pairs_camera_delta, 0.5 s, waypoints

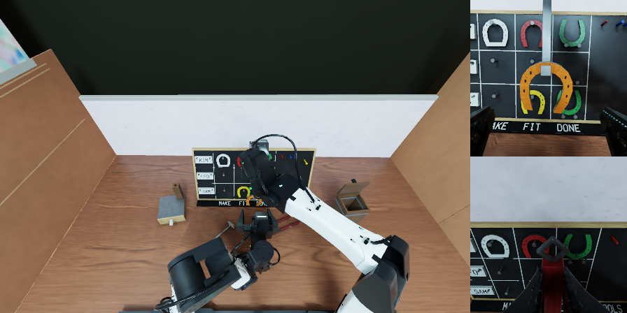R 72 13 687, 0 -37 93, 100 -1 -1, 16. L 77 211 732, -1 -72 69, 100 -2 0, 89. Camera 849, -2 -70 -72

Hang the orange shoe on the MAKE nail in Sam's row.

R: position x=+0 y=+0 z=+0 rotation rx=+0.0 ry=-0.1 rz=+0.0 grip=-16 | L: position x=-3 y=-29 z=+30 rotation rx=+0.0 ry=-5.3 rz=+5.0 grip=+1
